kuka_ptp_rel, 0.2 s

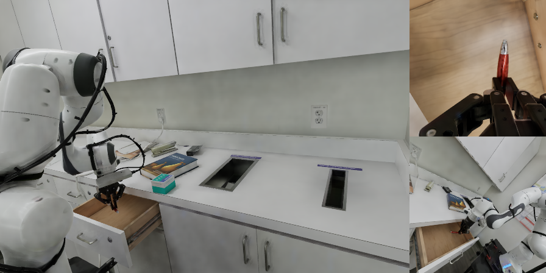R joints 5 24 29 -133 -23 152 -17, 416 308 -43, -1 1 -100, -93 37 1, 12. Camera -157 -551 497, 82 50 -28, 48 -87 -12

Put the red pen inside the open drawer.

PTP_REL {A1 2.36, A2 3.56, A3 -3.07, A4 1.07, A5 -2.88, A6 2.52, A7 2.04}
GRIP(0.1)
